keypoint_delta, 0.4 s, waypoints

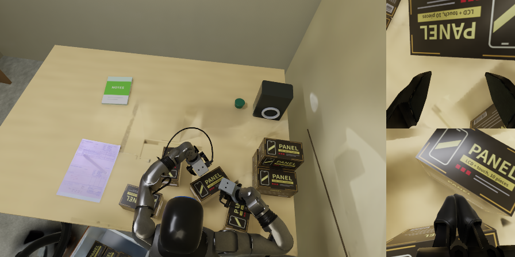R 146 1011 293, -58 78 24, 42 4 91, 0. L 64 1012 410, 42 89 -16, -81 29 -52, 67. Camera 1121, 2 85 53, 100 -2 0

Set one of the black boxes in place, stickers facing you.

R500525499494491516495491515 L504520502504498499497501493
